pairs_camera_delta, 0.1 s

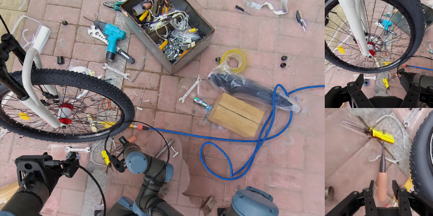R -175 183 1135, -29 -6 96, -57 -79 -23, 45. L -334 152 752, -2 -38 93, 100 -1 2, 87. Camera 1199, 0 -13 -99

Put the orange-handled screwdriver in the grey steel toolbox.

R: position x=-2 y=+0 z=+7 rotation rx=+0.0 ry=-0.1 rz=+0.0 grip=-1
